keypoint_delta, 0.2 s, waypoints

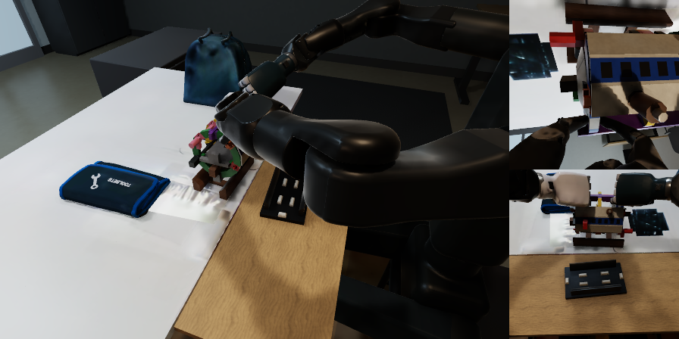R -26 384 711, -68 73 9, -26 -13 -96, 10, tips 9 96 175, 10 128 185, -6 89 119, -24 94 123, -44 99 121. L -76 389 592, -61 74 28, 41 0 91, 9, tips -13 107 174, -12 142 177, 3 103 116, 23 104 115, 41 111 118. Camera 570, 0 63 77, 100 0 0

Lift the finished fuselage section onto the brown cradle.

R488506504496497492501499511t500500500r500500500 L488506508492496492500495509t500500500i500500500
